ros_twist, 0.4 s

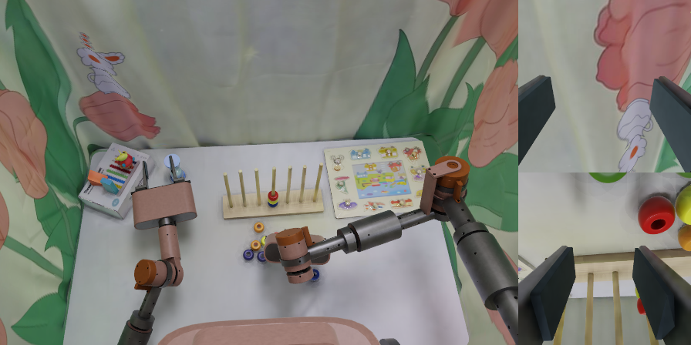R 393 -83 66, 58 -4 -82, 9 100 1, 37. L 557 253 175, 98 18 0, -18 98 0, 59. Camera -8 -2 1171, 47 0 -88, -4 -100 -2

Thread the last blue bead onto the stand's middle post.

right_twist: {linear: {x: -0.179, y: -0.104, z: -0.024}, angular: {x: 0.00, y: 0.01, z: -0.21}}
right_gripper: {position: 0.040}
left_twist: {linear: {x: 0.000, y: 0.000, z: 0.000}, angular: {x: 0.00, y: 0.00, z: 0.00}}
left_gripper: {position: 0.060}
